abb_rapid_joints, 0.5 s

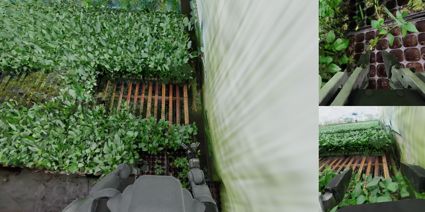R joints -90 70 25 116 15 -3 8, 470 -210 380, 98 13 -17, 13 -99 2, 88. L joints 76 -46 4 -105 25 -1 30, 276 72 155, 32 -63 -71, -92 -2 -39, 24. Camera 62 -2 1563, 49 3 -87, 7 -100 1
T_ROB_R: MoveAbsJ [-90.5,69.5,25.3,116.3,15.0,-2.6,7.5], vmax, fine, tool0;
T_ROB_R: g_MoveTo 88.2;
T_ROB_L: MoveAbsJ [76.3,-46.0,3.6,-105.4,24.6,-0.9,30.0], vmax, fine, tool0;
T_ROB_L: g_MoveTo 23.8;

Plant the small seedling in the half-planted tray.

T_ROB_L: MoveAbsJ [73.9,-46.5,10.9,-101.6,43.9,-9.3,21.4], vmax, fine, tool0;
T_ROB_L: g_MoveTo 24.3;
